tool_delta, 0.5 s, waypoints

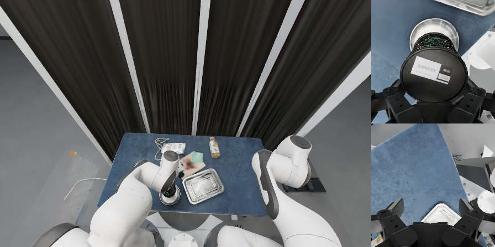R 414 804 324, 0 100 1, -47 1 -88, 85. L -106 970 319, -15 98 -11, 60 0 -80, 79. Camera 1133, 1 77 64, 100 -1 0

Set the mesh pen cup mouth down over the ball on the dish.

R500500500500500500500 L507498528500500500460
